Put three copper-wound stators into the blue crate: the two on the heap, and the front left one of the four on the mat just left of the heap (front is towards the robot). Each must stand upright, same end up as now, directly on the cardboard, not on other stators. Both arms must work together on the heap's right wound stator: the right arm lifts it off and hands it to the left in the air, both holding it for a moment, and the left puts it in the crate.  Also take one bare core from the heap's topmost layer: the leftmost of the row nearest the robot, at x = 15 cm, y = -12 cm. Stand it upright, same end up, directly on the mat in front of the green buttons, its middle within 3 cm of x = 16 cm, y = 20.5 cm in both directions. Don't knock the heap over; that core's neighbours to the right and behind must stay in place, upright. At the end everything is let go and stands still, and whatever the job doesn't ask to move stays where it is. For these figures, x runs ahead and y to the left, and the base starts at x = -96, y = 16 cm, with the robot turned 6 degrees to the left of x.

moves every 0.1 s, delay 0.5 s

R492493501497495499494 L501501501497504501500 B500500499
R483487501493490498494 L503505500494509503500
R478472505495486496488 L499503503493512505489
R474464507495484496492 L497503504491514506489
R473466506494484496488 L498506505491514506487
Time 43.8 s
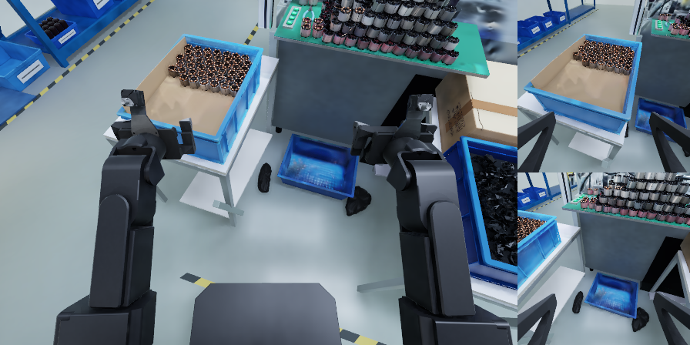C560 R563596336501535594600499499099e575609221 L448596339502535594600498499099e435609223

R473467506494484496492 L498508505491514506493
R473469505494484496487 L500511503489514506488
R474469505494484496492 L498510504490514507492
R473470505493483496488 L499509505490515506487
R475472506493484496492e521473551 L498511505490514506491
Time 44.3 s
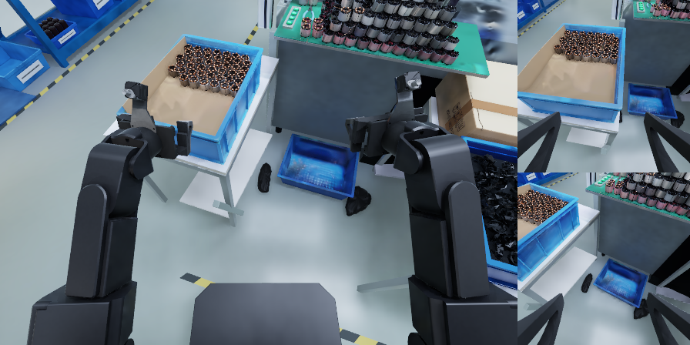C560 R554591337485550585598496520083e580607231 L450597340517545588598500480086e426606228

R486483506496491497500e525476534 L496509504494507505500
R491492505495493495493 L497511503493507504490
R486493502493491497493 L501513501491510504490
R483490504494491498500e519472531 L496509505493508505495
R488487506496493498500e527466531 L497510506494507504500
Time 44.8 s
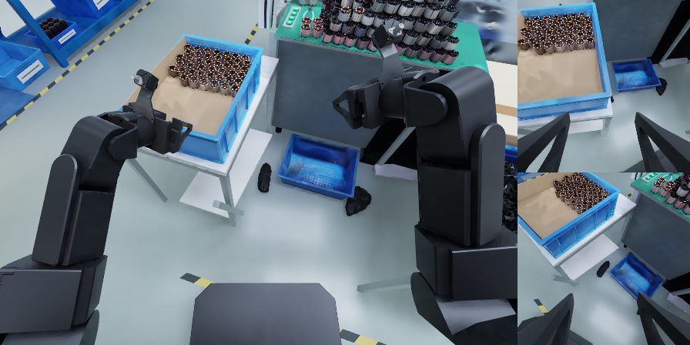C560 R541579337466563570589496546065e585601251 L453599341535559573590502456068e413600236

R496494504497494494500 L500515503493508504500
R494497503496496497500 L499514503493507504500
R495499502497498499500e514481511 L496511504496503503500
R501501503e518480507 L497511504497501502500
R505503502 L499513502497501502500
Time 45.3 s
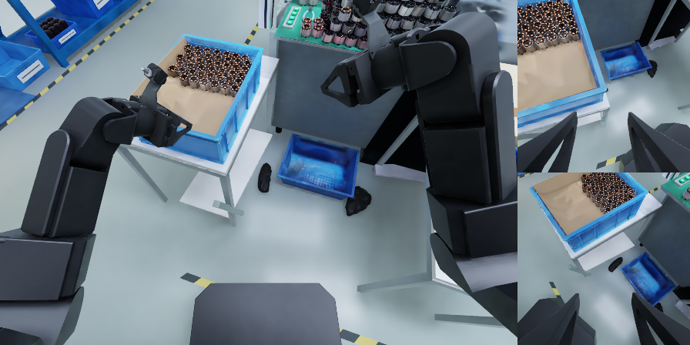C560 R532570338456571556578500562053e593590267 L454601343543568560581501441053e407595245

L500511503
Re514483505 L501509503
Re514483505 L500508501
R505500501501500497500 L500506499
L501504499
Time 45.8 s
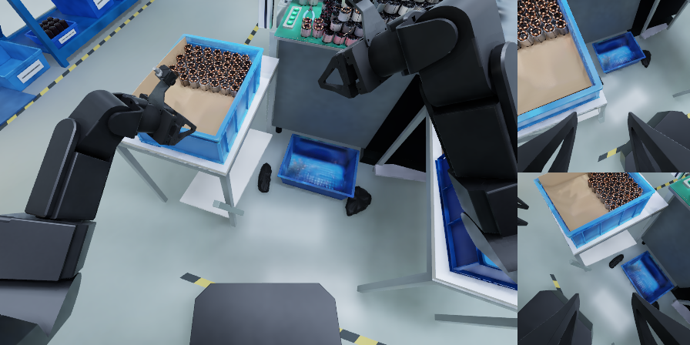C560 R530569339456574551575499566053e602579274 L456605345546572552576500435053e406593250

L501504499
R499498500 L501504499
L501504499
L500503500
hold
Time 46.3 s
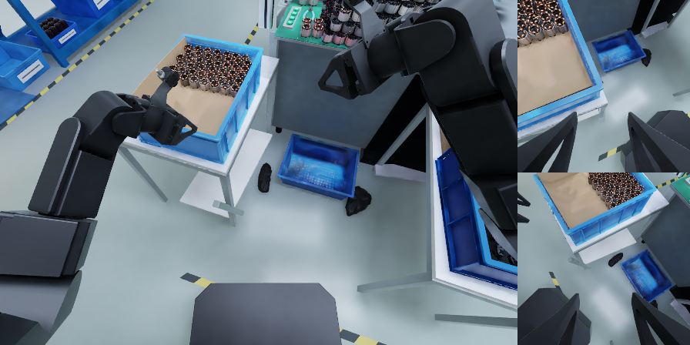C560 R530569339457575551575498567053e605575275 L456607346545573552576499434053e406592251

hold
B505499499
B509497498
B514495497
B518494497
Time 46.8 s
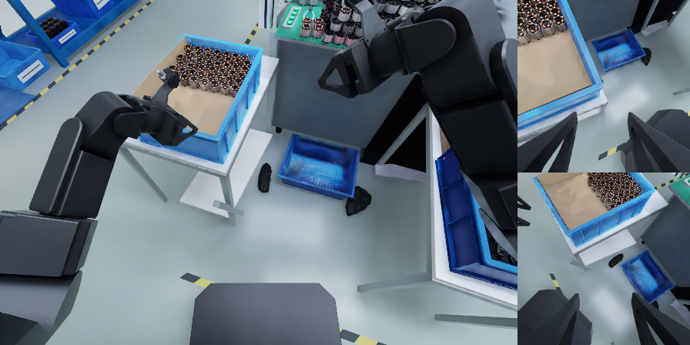C560 R530569340456574551575499566053e605575275 L456608346545573551575499434053e406592252

B519493496
B520493496
B520493497
B520493497
B519493497
B519493496
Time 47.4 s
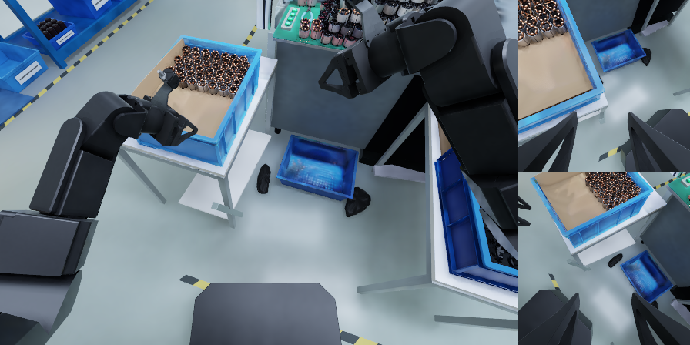C559 R532569341456574551575499566053e608575277 L458607347545573551576499435053e408592252

B519493496
B519493496
B520493497
B520493497
B520493497
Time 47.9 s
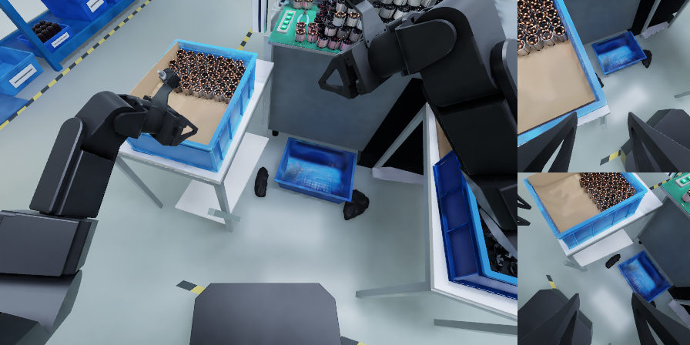C561 R532569334456574551575499566053e608575270 L458607341545573551575500434053e408592246

B520493496
B519493496
B519493497
B519493496
B519493497
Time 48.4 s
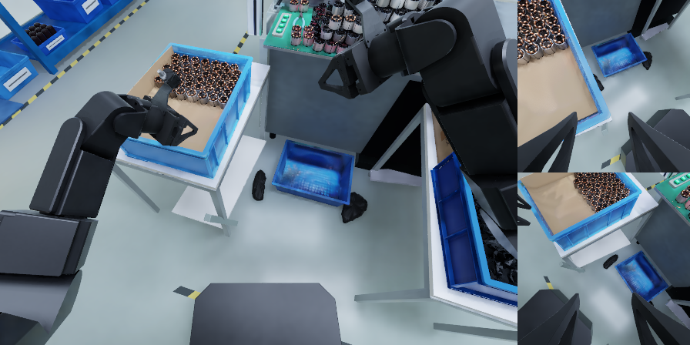C561 R533570342456574550575499567053e609576278 L459608348545573551576500435053e409593253

B520493497
B520493496
B520493496
B520493496
B519493497
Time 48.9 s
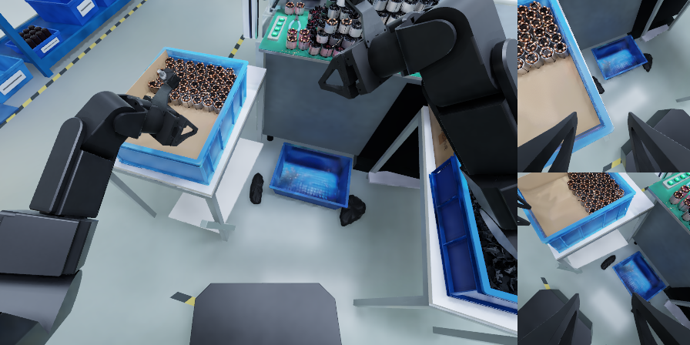C560 R530568339456574550574499567053e607573275 L456606344544573552576500435053e407590249

B519493497
B519493497
B519493496
B520493496
B520494497
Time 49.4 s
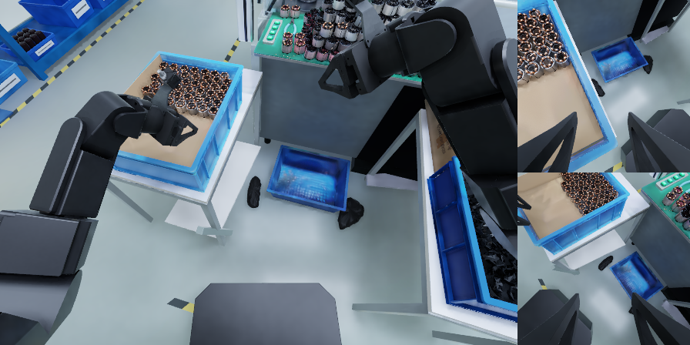C560 R535571338456574551575499566053e610577274 L460609345545573551575500434053e410594251

B520494496
B520493496
B519493497
B519493497
B519493497
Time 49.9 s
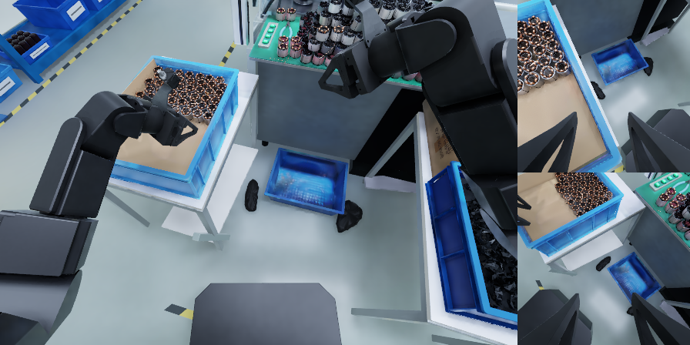C560 R533570338456574551575499566053e609576274 L459608344545573551576500435053e409593249

B519493496
B520493496
B520493496
B520493497
B520493497
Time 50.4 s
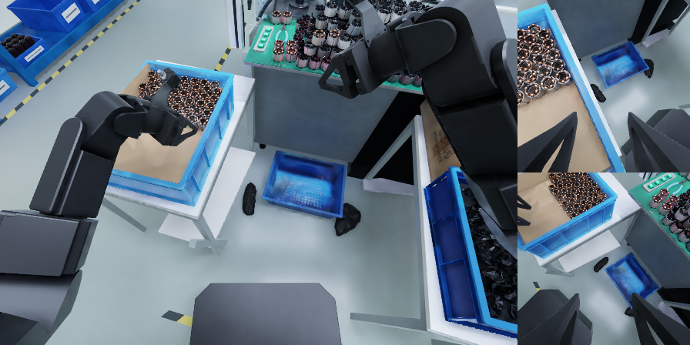C560 R533569337456574551575499566053e609575273 L459608344545573551575500434053e409592249

B519493497
B519493496
B519493496
B519493496
B519493497
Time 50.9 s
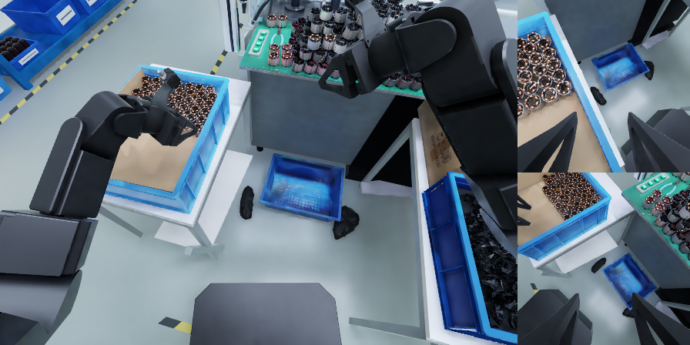C559 R532568342456574551575499566053e608573277 L458606348545573551575500434053e408590254

B520493497
B520494497
B520494496
B520493496
B519493497
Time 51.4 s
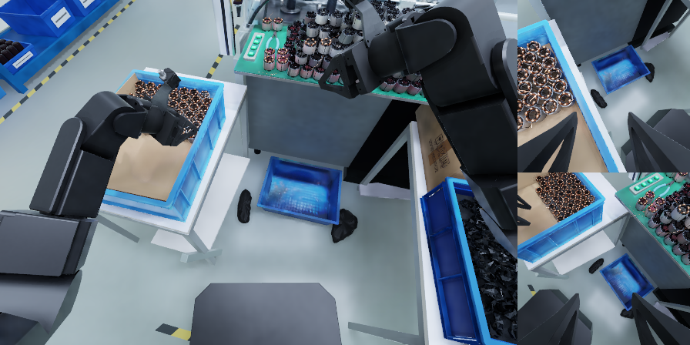C560 R533568340456574551575499567053e609574276 L458606346545573551576500435053e409591251

B519493497
B519493496
B519493496
B520493496
B520493497
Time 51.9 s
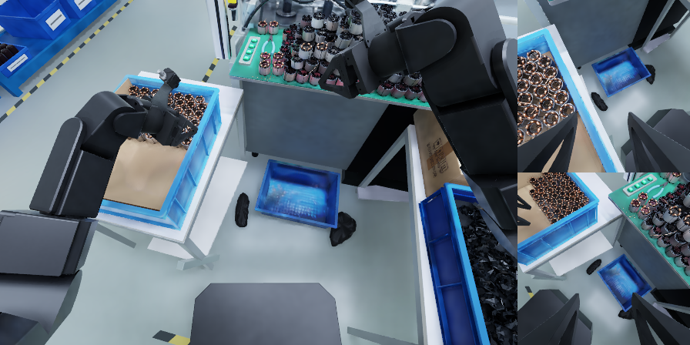C560 R533568340456574550574499567053e609574276 L458607345544573551576500435053e409591250

B520493497
B520493497
B520493496
B519493496
B519493497
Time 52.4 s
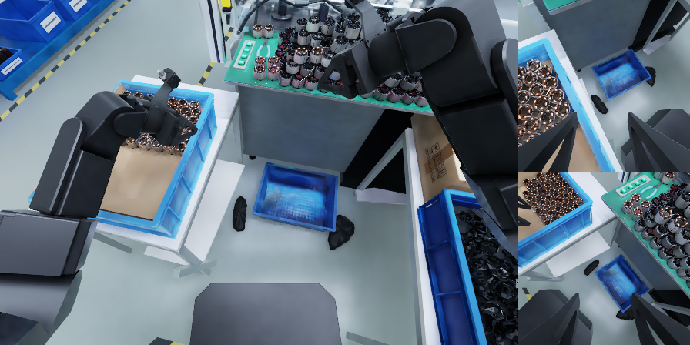C560 R537571335457574552576499565053e611577269 L462609342546573550574500433053e411594248

B519493497
B519494496
B520494496
B520494497
B520493497
